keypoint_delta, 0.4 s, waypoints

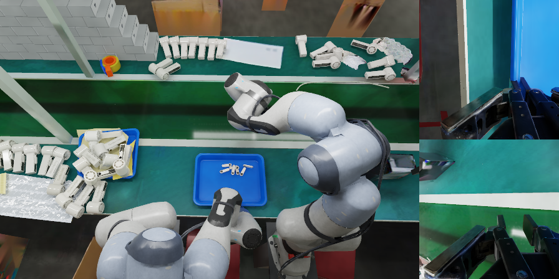R 277 1005 587, 60 79 -12, -78 61 11, 29. L 86 1174 280, -13 84 53, 2 -53 85, 7. Camera 1208, -1 89 46, 100 1 0

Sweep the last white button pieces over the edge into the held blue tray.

R500500501503498499496504500 L502504502503492515503508490
